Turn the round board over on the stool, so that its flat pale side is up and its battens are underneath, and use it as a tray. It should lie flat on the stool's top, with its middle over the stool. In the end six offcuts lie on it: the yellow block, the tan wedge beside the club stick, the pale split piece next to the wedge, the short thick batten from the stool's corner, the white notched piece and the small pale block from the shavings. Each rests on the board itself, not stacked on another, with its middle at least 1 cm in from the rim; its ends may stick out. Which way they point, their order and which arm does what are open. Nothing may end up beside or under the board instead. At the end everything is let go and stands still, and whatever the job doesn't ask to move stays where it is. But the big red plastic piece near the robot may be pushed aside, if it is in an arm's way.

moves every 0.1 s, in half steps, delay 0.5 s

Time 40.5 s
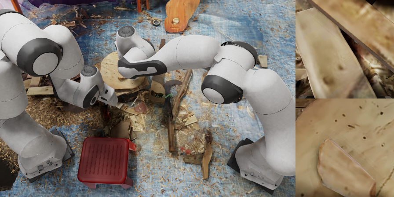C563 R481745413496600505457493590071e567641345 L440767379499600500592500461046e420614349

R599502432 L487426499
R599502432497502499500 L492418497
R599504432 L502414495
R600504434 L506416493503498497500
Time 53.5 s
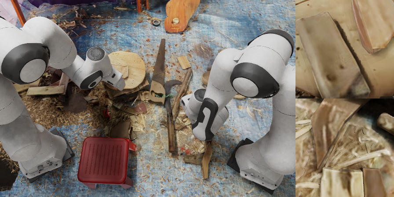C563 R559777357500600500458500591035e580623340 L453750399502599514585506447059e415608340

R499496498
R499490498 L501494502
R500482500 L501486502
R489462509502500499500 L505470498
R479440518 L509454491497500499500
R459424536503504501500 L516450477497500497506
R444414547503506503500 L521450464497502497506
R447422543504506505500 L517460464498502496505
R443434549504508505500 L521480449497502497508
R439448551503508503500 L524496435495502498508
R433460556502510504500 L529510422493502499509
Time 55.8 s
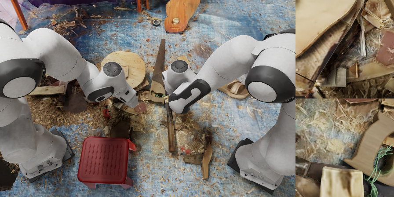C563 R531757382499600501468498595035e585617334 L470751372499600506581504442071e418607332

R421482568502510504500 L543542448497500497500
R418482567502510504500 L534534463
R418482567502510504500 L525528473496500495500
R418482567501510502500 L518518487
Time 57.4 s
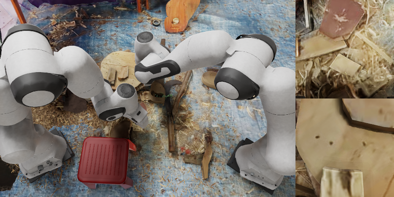C563 R497749411498600503480496598035e572633344 L481762354499600500580500441071e431614331

R473488518
R475488518499504503500
R478488514
R481490511
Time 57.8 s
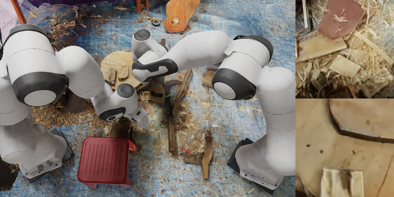C563 R494748414498600504481496598035e571635345 L482762354500600500580500440071e431614332

R483490510
R484490509
R488492507
R491494504
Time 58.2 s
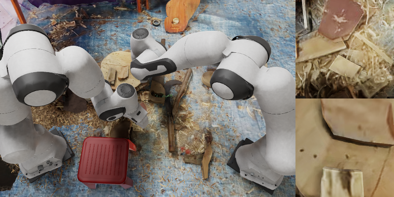C563 R493747415498600504482496598035e571636345 L482762354500600500580500440071e431614332

R496498502
hold
hold
hold
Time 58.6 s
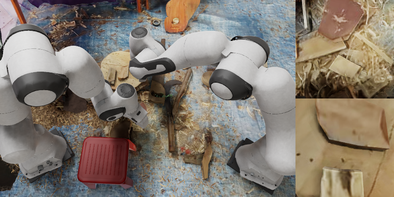C563 R491747416498600504482496598035e570637345 L482762354500600500580500440071e431614332

hold
hold
hold
R500502500 L501502502
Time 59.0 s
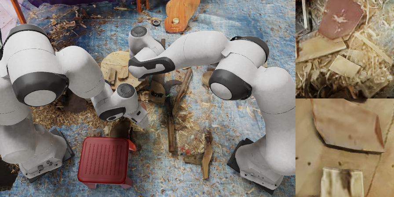C563 R490746416497600504483496598035e570637346 L482762354500600500580500440071e431614332

R500504500 L502506505
R500512500 L507518512
R500518500 L513528518
R498522501 L517540523
R496524502 L519548529
R495522502 L516556526
R493520505 L512556523
R493516505504500505500 L509548516
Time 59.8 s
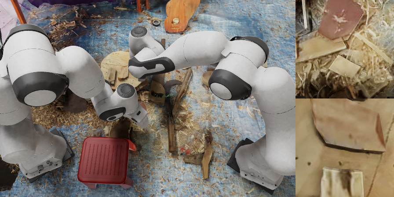C563 R491747416497600503483496599035e570638346 L482762354500600500580500440071e432615332

R493512505504500505500 L507540512
R493510505504498505500 L508534508
R495508502 L508528508
R495506502 L507524506
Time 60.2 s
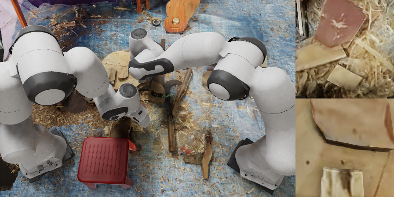C563 R491751416498600502483497599035e569639346 L483768357499600500580500440071e437618335

R495508502 L507524506
R495508502 L507522506
R495510502 L507520506
R495510502 L507520506
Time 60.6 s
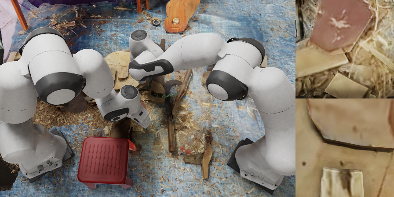C563 R491752416498600503483497599035e569640347 L484772357499600500580501440071e440621336

R493508503 L507518506
R493506503 L507518506
R493504503 L504516505
R493502503 L504514505
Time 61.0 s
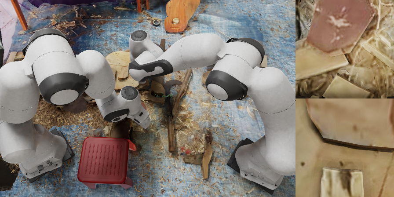C563 R491753416498600503483497599035e568641347 L484773357499600500580501440071e441623337

R493502503 L504514505
R495502502 L506512504
R496502500 L506512504
L504510505
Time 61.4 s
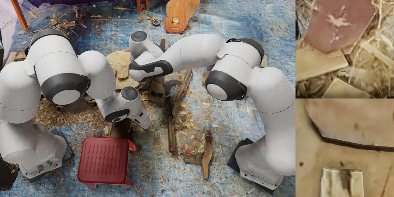C563 R491754416498600503483497599035e568641347 L484774358499600500580501440071e442624337

L504508505
L502504504
hold
hold
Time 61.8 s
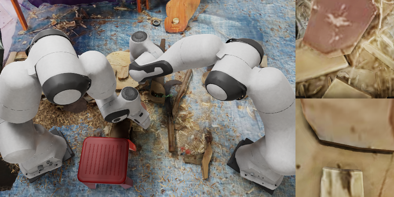C563 R491754416497600504483495598035e568641347 L484775358499600500580501440071e443624338

hold
hold
hold
hold
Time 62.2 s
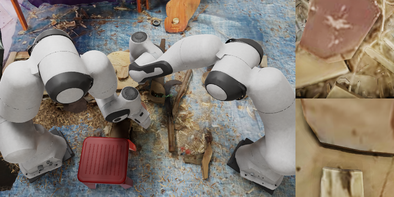C563 R490754416496600504483495598035e568641347 L484776358500600500580500440071e443625339

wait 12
R502500499500500500514 L499498498503500501495
R502500499500500500514 L499498498503500501495
R502500499500500500510 L499498498503500501490
L499498498501500502490
L497498499500498500490
L498498501500498500490
L496498502500498500495
L497498499500498500490
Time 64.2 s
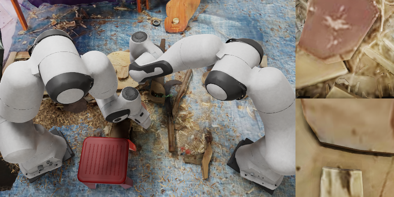C563 R490754416496600504483495598049e568641347 L485776358500600500580501439056e444625338

L497500499500498500495
L497500497500498500495
L497500497500498500495
L498500496500500500505
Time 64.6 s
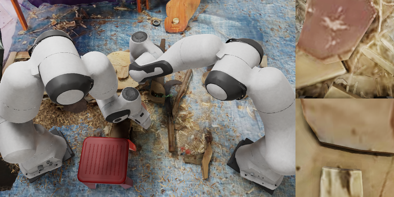C563 R490754416496600504483495598048e568641347 L485776358500600501580501439048e444625338

hold
hold
hold
R502492499 L502498499
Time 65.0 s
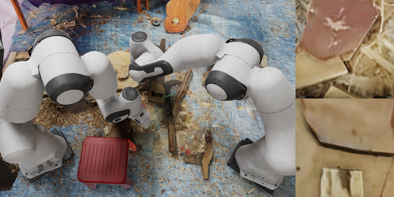C563 R490754416496600504483495598048e568641347 L484776358499600501580501440048e443625338

R500484500 L500496500
R503460501500502500500 L500490500
R508438503500504500500 L498484501
R523430507497512499505 L498478501
R541432508497520497505 L498472501
R563458514496532495512 L491464509
R578486518494542496509 L480456515499498503500
R580508517494544496513 L465446531498494505500
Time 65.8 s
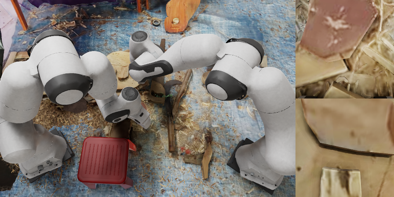C563 R490751417495600505483494598048e569640347 L485775358500600501580501440048e443624338

R575518515495544498508 L453438543498492505500
R558516513496540500505 L452440545498494505500
R549512511498538501506 L448438551499494503500
R544508511498536501506 L445438555499496503500
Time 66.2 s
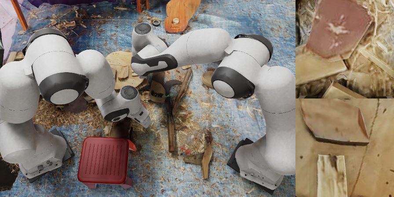C563 R496744420496600505492494600061e573635346 L484771359501600501580500440048e439621337

R547508512499536503505 L441436559497496503500
R535502509499528503500 L453450547
R540504511499532503500 L455450551497500503500
R545506513498536501500 L456450554500500504500
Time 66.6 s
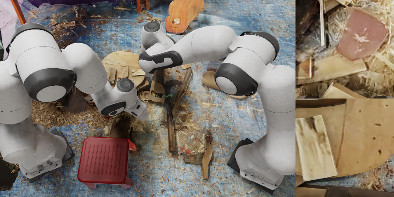C563 R507748424498600504511497599071e575633347 L478762366500600502584501446048e431614335

R546506515498536501500 L457452556500500504500
R556510519498540501500 L454452564500498504500
R565514524499544503500 L453452571499496503500
R573516527499550503500 L453458577499496503500
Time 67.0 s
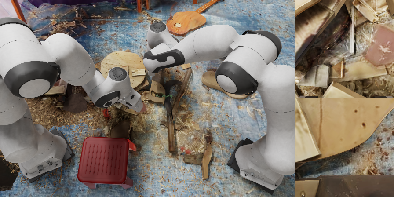C563 R514750427499600504524497597073e576633348 L472754373500600502587501450048e422610334

R577518530498552501500 L453462582497496503500
R577518530498552501500 L459468586498496505500
R572520529498552501500 L466470592498496505500
R570522530498552501500 L475474596500496504500
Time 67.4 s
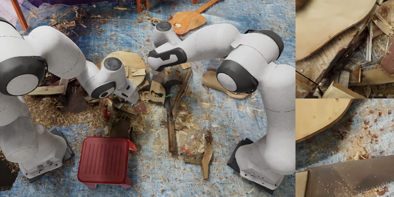C563 R522753430499600503540497592073e578633349 L466747382499600502589502454048e415607334

R570524530498552501500 L478476599500496504500
R572528534498552501500 L480482603499496507500
R571530536500554500500 L483490604499496507500
R571532536500554500500 L487502609499496507500
